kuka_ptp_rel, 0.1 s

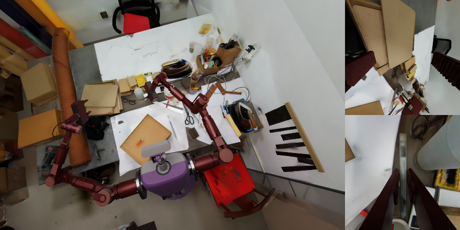R joints 24 94 24 -31 84 82 -70, 650 0 107, -2 38 -92, 99 16 4, 12. L joints -34 31 -14 -96 -75 66 -112, 662 466 267, 62 -17 -76, 73 -23 65, 92. Camera 139 -80 1417, 22 -7 -97, -29 -96 0

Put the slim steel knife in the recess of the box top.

R: PTP_REL {A1 2.50, A2 -1.31, A3 0.32, A4 -4.55, A5 1.68, A6 3.59, A7 2.84}
R: GRIP(0.0)
L: GRIP(92.0)
